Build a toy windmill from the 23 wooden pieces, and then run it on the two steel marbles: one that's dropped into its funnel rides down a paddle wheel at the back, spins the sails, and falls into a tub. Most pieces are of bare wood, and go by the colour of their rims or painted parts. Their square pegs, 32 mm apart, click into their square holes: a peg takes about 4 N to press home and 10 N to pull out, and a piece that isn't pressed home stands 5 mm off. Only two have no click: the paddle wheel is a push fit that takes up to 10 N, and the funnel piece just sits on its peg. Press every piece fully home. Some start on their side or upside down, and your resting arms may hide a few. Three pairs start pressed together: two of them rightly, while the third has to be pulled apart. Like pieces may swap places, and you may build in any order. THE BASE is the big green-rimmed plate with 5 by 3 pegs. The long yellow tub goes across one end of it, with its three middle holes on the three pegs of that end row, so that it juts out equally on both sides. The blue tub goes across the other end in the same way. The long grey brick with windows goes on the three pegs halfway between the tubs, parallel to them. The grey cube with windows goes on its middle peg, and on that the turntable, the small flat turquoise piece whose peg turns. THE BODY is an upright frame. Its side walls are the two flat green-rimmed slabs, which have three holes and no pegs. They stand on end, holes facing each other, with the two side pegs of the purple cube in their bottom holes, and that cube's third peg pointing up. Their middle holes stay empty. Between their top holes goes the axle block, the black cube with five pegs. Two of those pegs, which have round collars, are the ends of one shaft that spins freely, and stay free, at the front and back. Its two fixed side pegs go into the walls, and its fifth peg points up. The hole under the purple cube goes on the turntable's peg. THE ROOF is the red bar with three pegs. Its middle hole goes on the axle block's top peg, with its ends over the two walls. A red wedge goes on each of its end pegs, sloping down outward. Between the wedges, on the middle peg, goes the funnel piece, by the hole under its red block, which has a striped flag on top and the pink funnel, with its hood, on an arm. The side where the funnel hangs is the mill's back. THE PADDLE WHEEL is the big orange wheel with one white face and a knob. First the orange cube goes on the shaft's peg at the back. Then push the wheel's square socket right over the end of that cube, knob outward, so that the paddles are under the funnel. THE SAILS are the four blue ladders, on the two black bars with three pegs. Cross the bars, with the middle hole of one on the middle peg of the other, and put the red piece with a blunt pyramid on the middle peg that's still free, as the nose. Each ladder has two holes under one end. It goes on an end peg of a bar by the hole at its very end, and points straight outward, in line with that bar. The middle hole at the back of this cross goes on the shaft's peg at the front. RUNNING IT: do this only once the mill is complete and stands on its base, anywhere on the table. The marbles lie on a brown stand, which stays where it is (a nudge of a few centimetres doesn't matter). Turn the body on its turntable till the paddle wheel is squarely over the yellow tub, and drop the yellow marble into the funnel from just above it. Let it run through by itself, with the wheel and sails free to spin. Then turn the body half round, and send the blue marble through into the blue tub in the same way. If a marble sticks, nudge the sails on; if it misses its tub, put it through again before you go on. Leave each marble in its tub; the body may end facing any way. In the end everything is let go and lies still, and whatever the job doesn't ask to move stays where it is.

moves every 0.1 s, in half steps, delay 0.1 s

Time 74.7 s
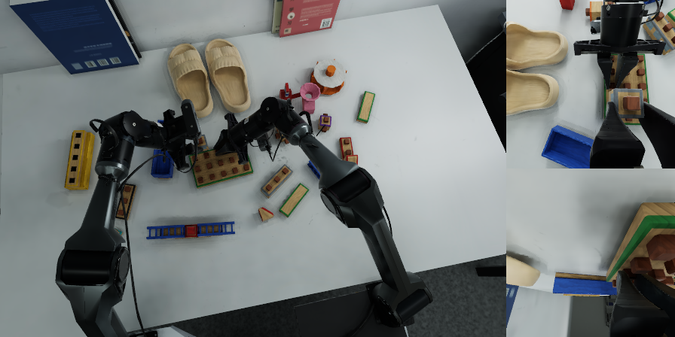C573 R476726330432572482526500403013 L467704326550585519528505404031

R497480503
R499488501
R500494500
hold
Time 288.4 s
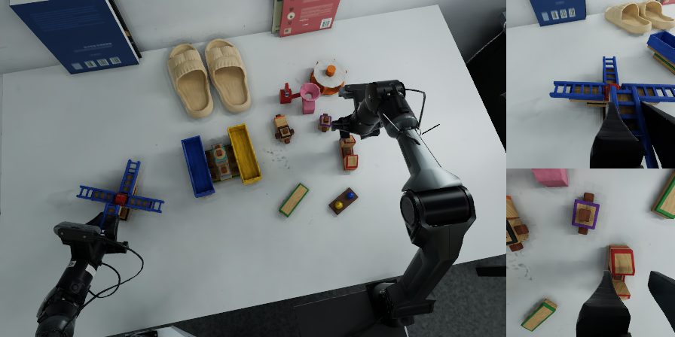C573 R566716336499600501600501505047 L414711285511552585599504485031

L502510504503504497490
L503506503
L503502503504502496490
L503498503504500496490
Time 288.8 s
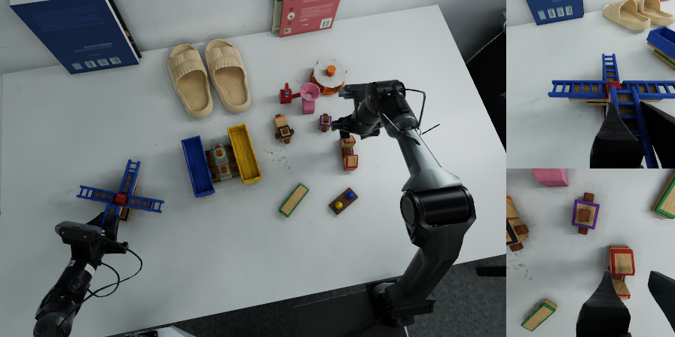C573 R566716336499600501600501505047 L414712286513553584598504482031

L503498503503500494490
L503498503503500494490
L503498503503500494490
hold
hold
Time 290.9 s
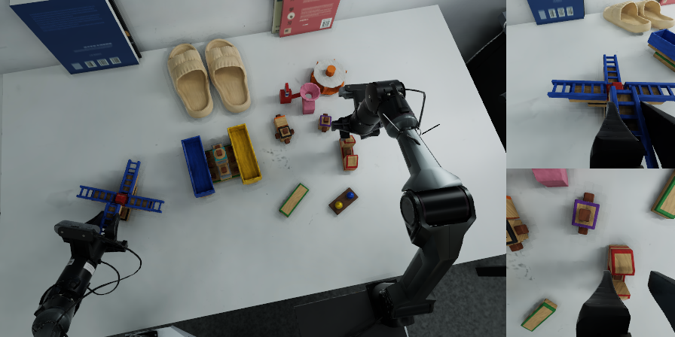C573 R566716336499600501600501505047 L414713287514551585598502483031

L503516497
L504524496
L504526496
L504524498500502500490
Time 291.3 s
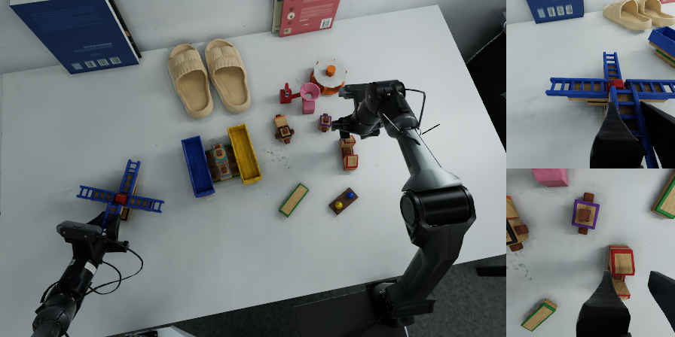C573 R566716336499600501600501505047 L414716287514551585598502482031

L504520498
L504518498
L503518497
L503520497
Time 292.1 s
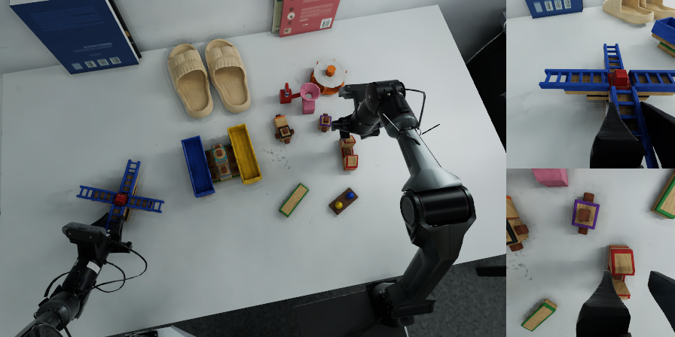C573 R566716336499600501600501505047 L414721287514551585598503482031

L506504497
L506504497
L506504497
L506504497
L504502498
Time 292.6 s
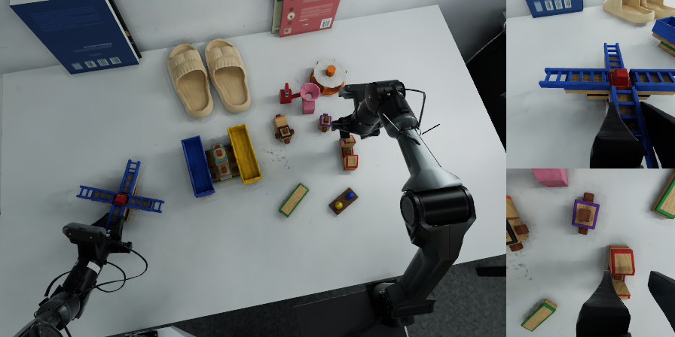C573 R566716336499600501600501505047 L414721287514551585598503482031

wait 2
L501504499
L501508499
L501508499
L500508500
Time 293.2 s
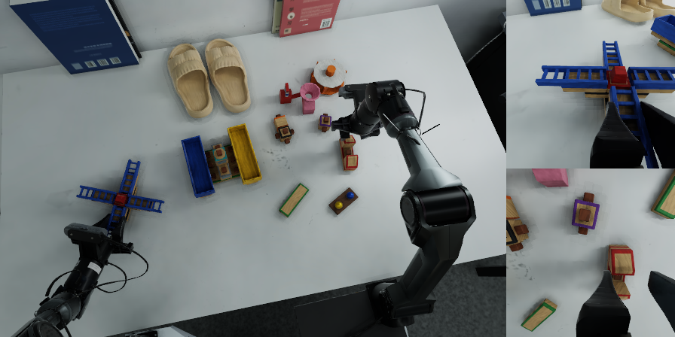C573 R566716336499600501600501505047 L414722286515551585598502481031

L499506501
L499508501
L497512500
L496518499500498500490
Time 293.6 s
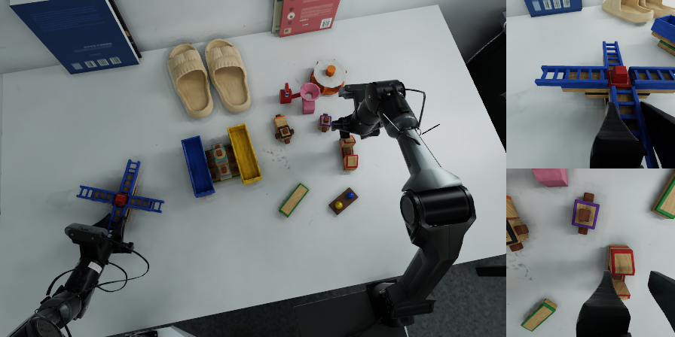C573 R566716336499600501600501505047 L414723287515550585598502481031

L498530490493498499490
L501540482484498499490
L501546476479498499490
L501546476479498499490
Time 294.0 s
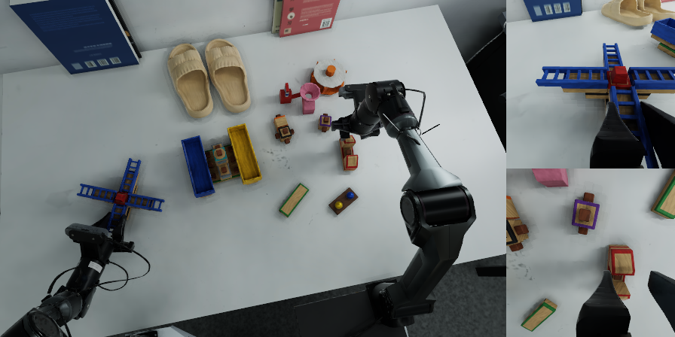C573 R566716336499600501600501505047 L414723288515547587598503481031

L501542476480498498490
L499542477480498498490
L501542479482498499490
L499542477482498499490
L497524489489498500490
L493508499497498500490
L496510496
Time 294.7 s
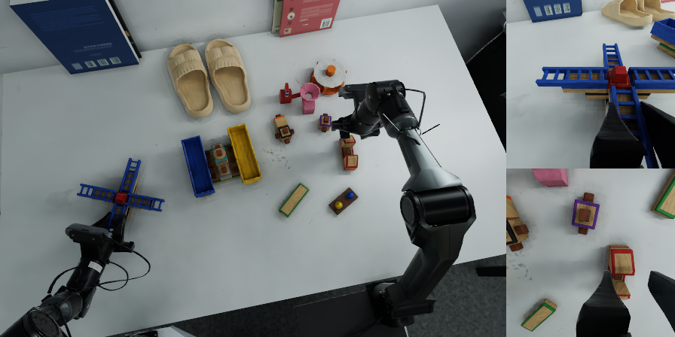C573 R566716336499600501600501505047 L414723288515547587598504481031

L496514493493498499490
L496514493492498500490
L496516493492498500490
L496516493492498500490
L496516493492498500490
L496514493492498500490
L497512494493498499490
L497512494494498500490
L497512494
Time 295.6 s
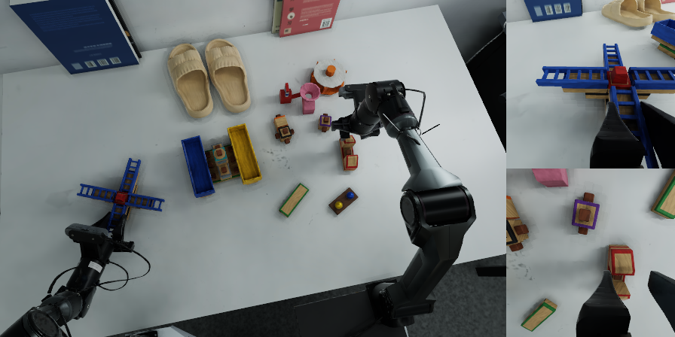C573 R566716336499600501600501505047 L414723288515547587598503481031

L497510494
L497510494
L497510494
L497510494
L497510494
L497510494
L497510494
L497510494
L501502496497500500490
L504496498
L503488497494502500490
L501482496493502502490
L501486499
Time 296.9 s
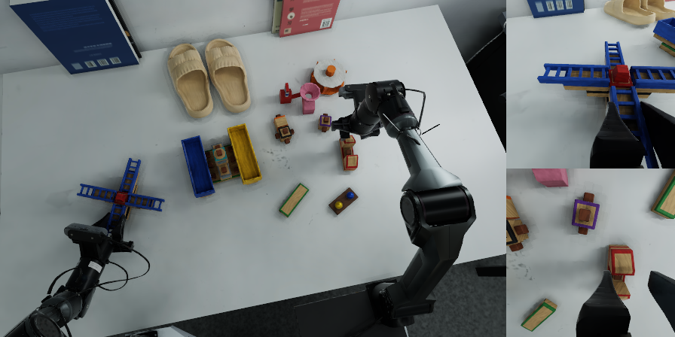C573 R566716336499600501600501505047 L414723287514550586599502483031

L504492501
L504492504
L504492504504504501490
L504492504504504501490
L504492504504504501490
L504492504504504501490
L504492504
L504492504
L504494504
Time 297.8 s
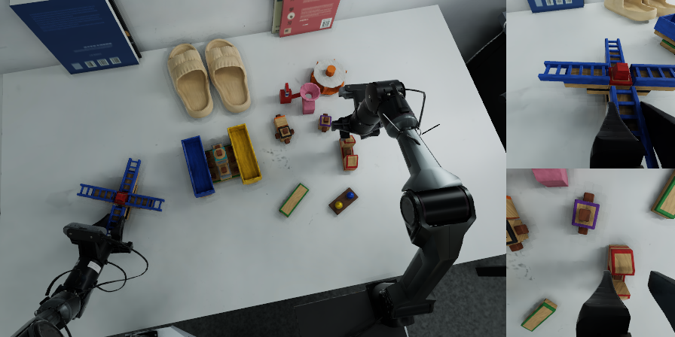C573 R566716336499600501600501505047 L414722286514552584599501483031

L503494503
L502494504
L503494503
L502494504
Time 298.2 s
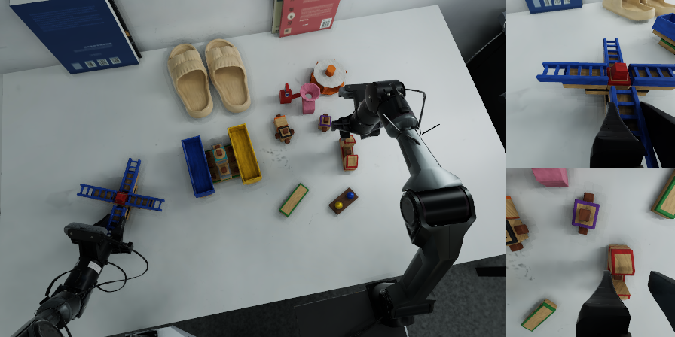C573 R566716336499600501600501505047 L414722286515552584598502482031

L500494503
L500496503
L500496503
hold
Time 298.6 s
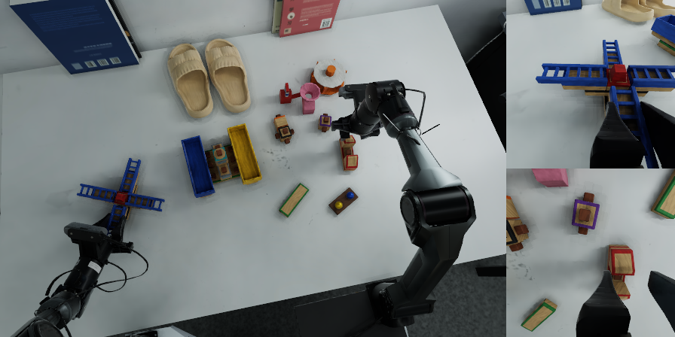C573 R566716336499600501600501505047 L414722287515551585598502481031

hold
hold
L497498503
L496498504
L496500504
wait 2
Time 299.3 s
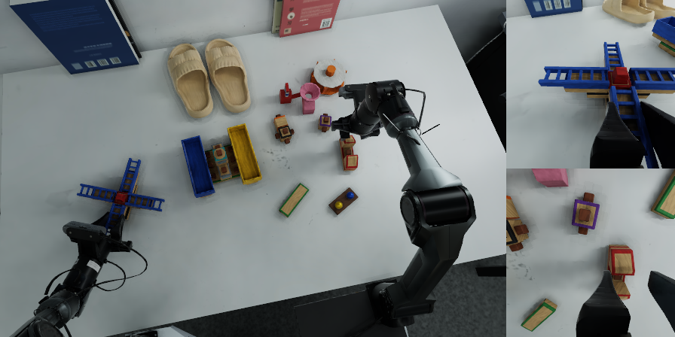C573 R566716336499600501600501505047 L414722287515551585598502481031

hold
hold
L501502499
hold
hold
hold
hold
hold
L503500497
L503500497
L503502497
L503502497
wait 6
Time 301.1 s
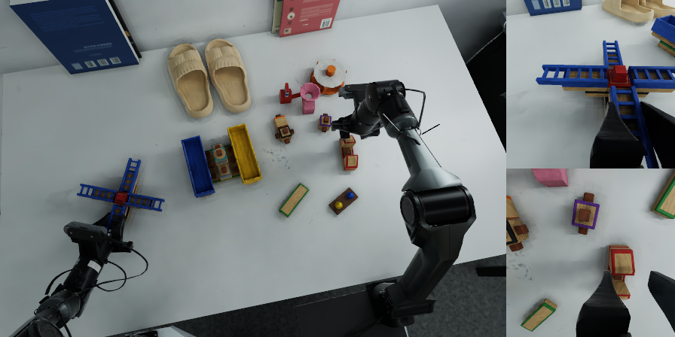C573 R566716336499600501600501505047 L414722287515551585598502481031

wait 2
L499500501
L499504501
L499506501
L500508500
L500508500
L499512501501500499490
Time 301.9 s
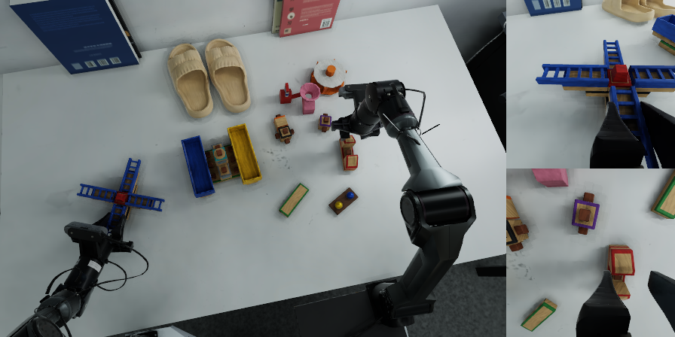C573 R566716336499600501600501505047 L414723287515551585598502481031

L497518503501498499490
L498530493496498499490
L499540483487498499490
L504542479482500499490
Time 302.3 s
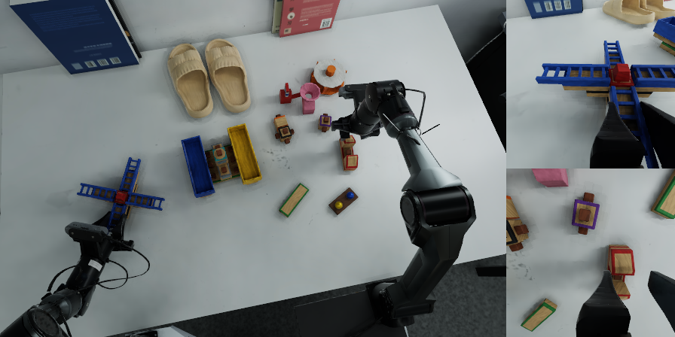C573 R566716336499600501600501505047 L414724288515548586598502482031

L502534480484500499490
L502532480484500499490
L502532480484500499490
L502532480484500499490
L502532480484500499490
L500514492492500500490
L496494504501500501490
L496494504
L497496500
L497498500
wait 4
L500502500500498500490
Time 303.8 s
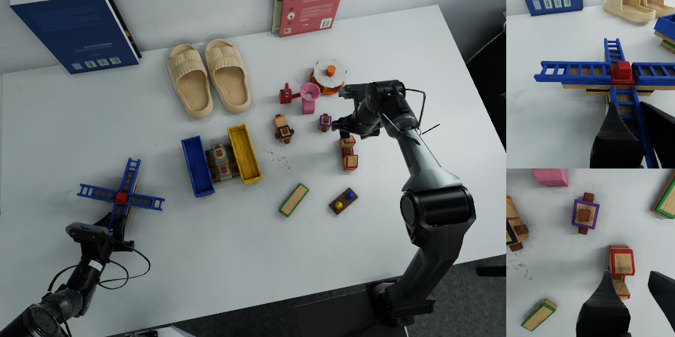C573 R566716336499600501600501505047 L414724288515549586598502482031

L503504500
L505516491496498499490
L505526486491498497490
L506532481487498496490
L504528484489498498490
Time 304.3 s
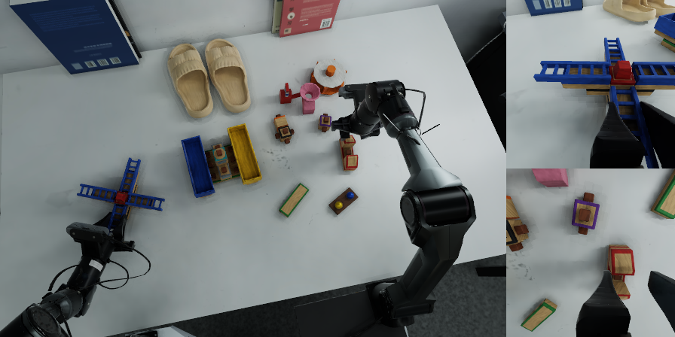C573 R566716336499600501600501505047 L414725288515549586598502482031

L505530483487498496490
L506534479486498498490
L508538477483498498490
L508542474481498496490
L509546470479500496490
L509548470477500498490
L509548470479498496490
L507548469479498496490
L509548470477498498490
L509548470479498496490
L509548470479500496490
L509548470479500496490
L509548470479498496490
L509548470479498496490
L507548469479498496490
L509548470479498496490
L509548470479498496490
L509548470479500496490
L509548470479500496490
L500500500500500500490
hold
L500506497
L503508494
L503502497499500499490
L501496501503500500490
L501496501503500500517
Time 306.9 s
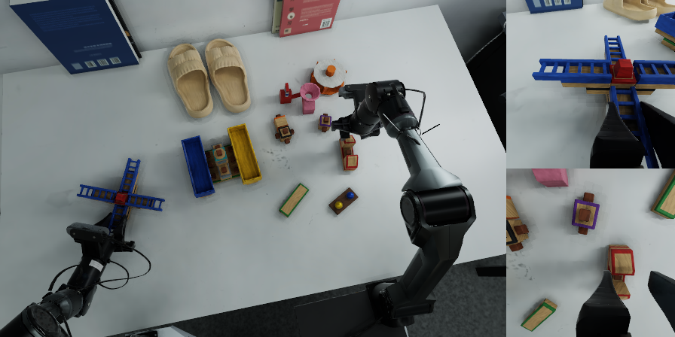C573 R566716336499600501600501505047 L414725288515550586598501482031

L501496501500500500517
L501496501500502500511
L502488507506502500500
L500480511511502500500
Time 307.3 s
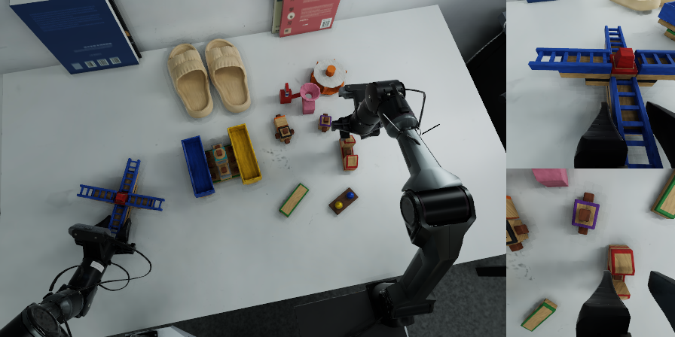C573 R566716336499600501600501505047 L414728286514554583598501483046

L502480513511502500500
L497462497511500500500
L492448479508500500500
L493442466
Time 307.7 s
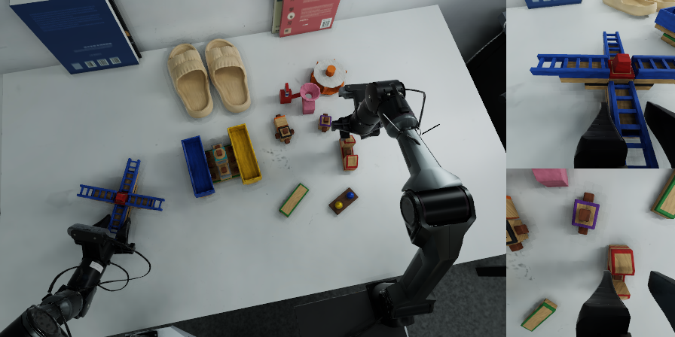C573 R566716336499600501600501505047 L414726286515552584598501482047

L497448459
L500470470
L501488484
L500498494
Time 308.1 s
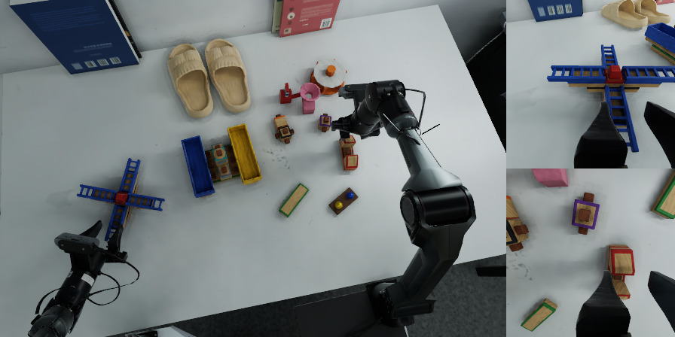C573 R566716336499600501600501505047 L413717281516549586598501481047

hold
hold
hold
L513472507503500514500
L526444513508504529500
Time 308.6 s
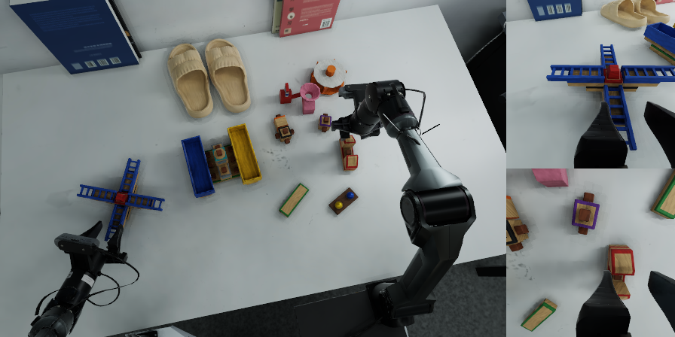C573 R566716336499600501600501505047 L413716281515549586598503481047

L546444527505506532500
L558456535502506527500
L541476527499500516500
L543486527497500509500
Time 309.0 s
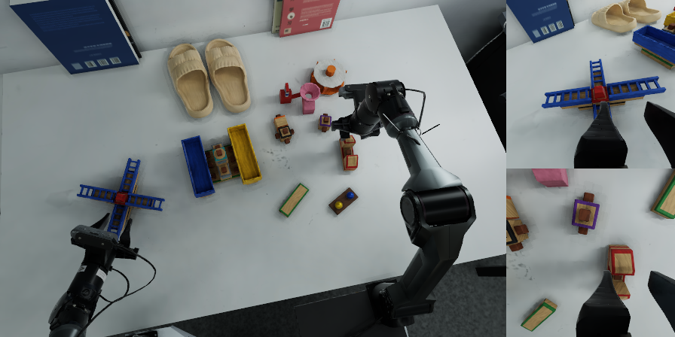C573 R566716336499600501600501505047 L422709284512550586595520475047

L553486531495502506500
L552486529495504506500
L556490525492504503505
L567496522487506502505
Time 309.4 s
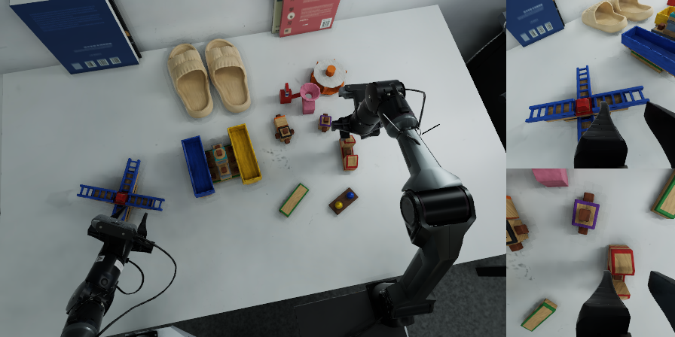C573 R566716336499600501600501505047 L430709287512554583593522472047

L573500519486506500500
L575502513484506499500
L580506509483506498500
L582510506480508498500
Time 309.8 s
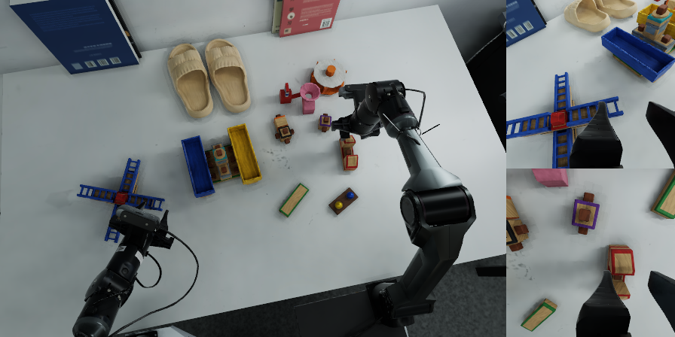C573 R566716336499600501600501505047 L444709289516562577591521465051

L560508504486504498500
L559510501484504499500
L569512496483506498500
L583512493480508498500
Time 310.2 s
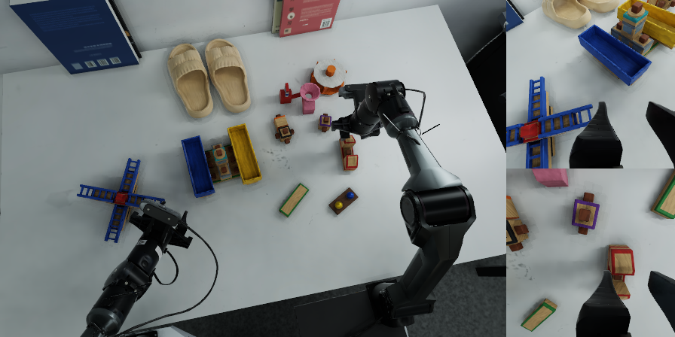C573 R566716336499600501600501505047 L455711288519568570589518458051

L564508496486506498500
L565508492484506499500
L573510489483508501500
L584512486480510501500
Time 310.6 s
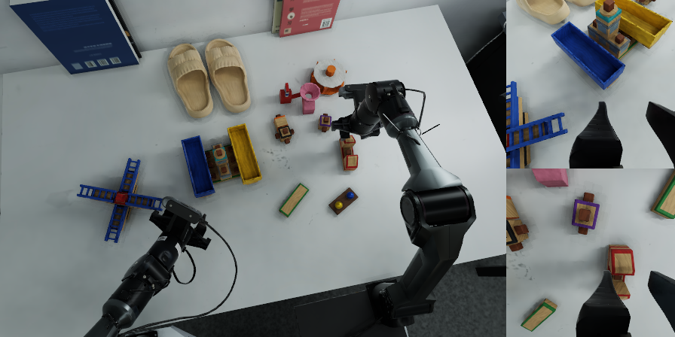C573 R566716336499600501600501505047 L465712287522574564588514454051

L565510489486508500500
L565508489486508500500
L575510488486510500500
L589510484485510502500
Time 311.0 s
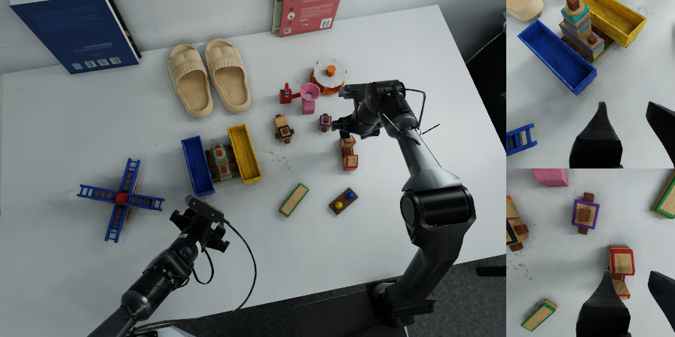C573 R566716336499600501600501505047 L477714284525580555585509448051

L568508489489508500500
L566508491489506500500
L575508490489506500500
L589508490486508500500
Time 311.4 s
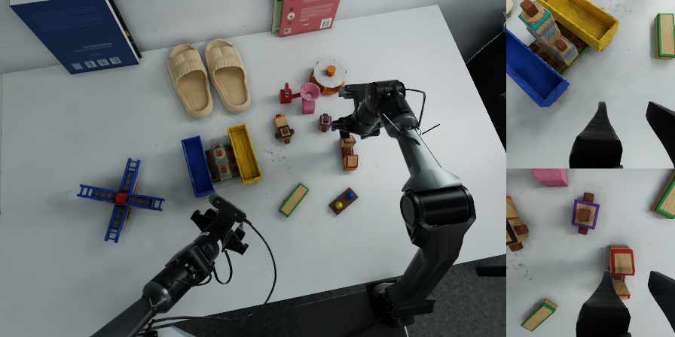C573 R566716336499600501600501505047 L489716282527583548582507443051

L568506492490506499500
L568508498490506499500
L576512500492506500500
L585512503492508500500
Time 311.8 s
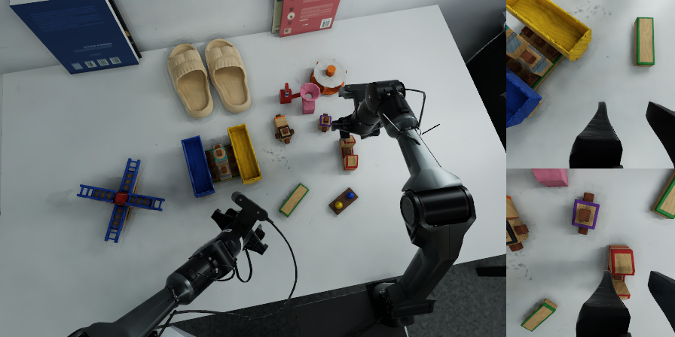C573 R566716336499600501600501505047 L499717281528586543580504440051

L568508500493506499500
L555508508496504499500
L549508512
L546508515500502497500
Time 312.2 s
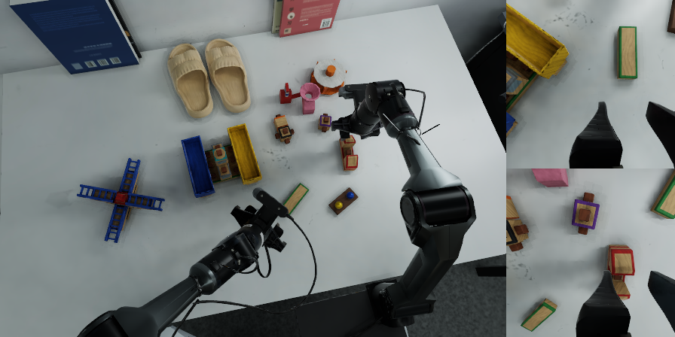C573 R566716336499600501600501505047 L510719282529587539578502438051

L540506513
L534506510
L530504509
L527502509
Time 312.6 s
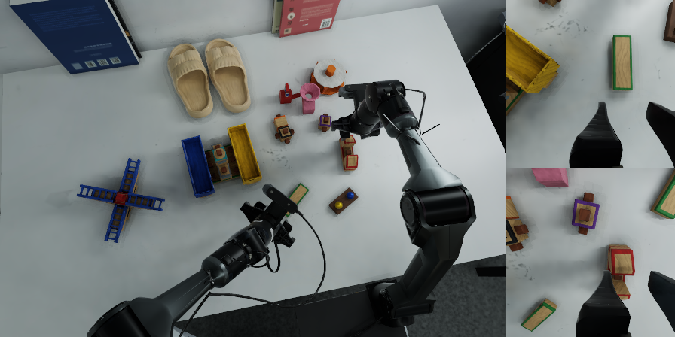C573 R566716336499600501600501505047 L515720284530587539578502437051

L526502508
L526502508499502499500
L524504506
L519502504
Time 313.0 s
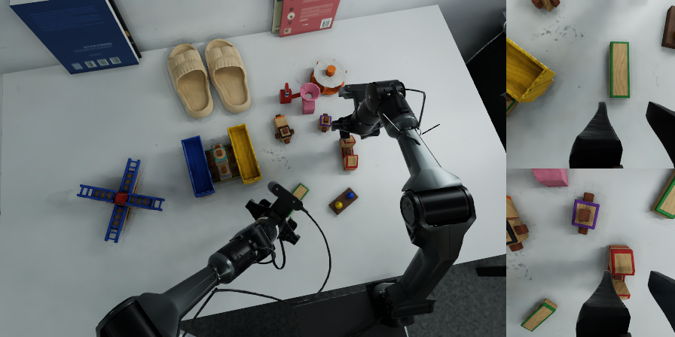C573 R566716336499600501600501505047 L518721286530587539578501437051

L514502500
L511500500
L511500500
L510500498
L510500498
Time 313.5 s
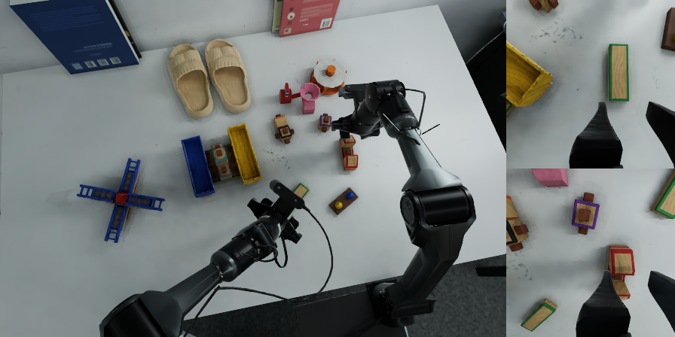C573 R566716336499600501600501505047 L519721287530587539578501437051

L508500497
L507500498
hold
hold
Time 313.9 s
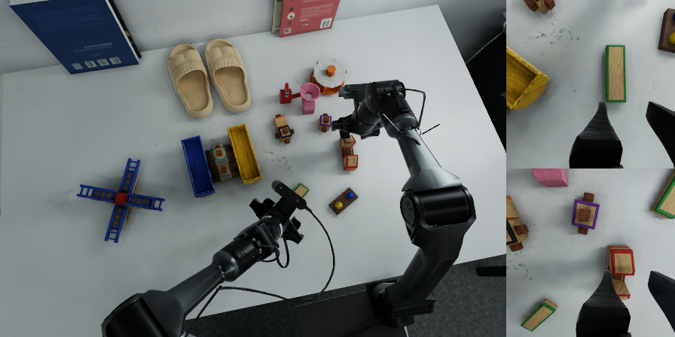C573 R566716336499600501600501505047 L520721286531587539578501437051

hold
hold
L503520508
L505542515
L508548518501500499500
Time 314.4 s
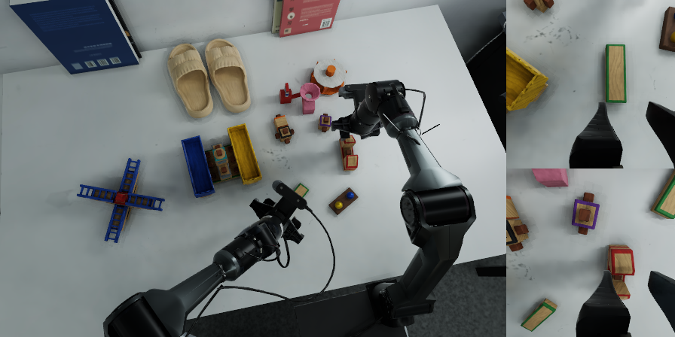C573 R566716336499600501600501505047 L521723286530587538577501437051

L509542519
L509530519504498496500
L506526520
L502514515
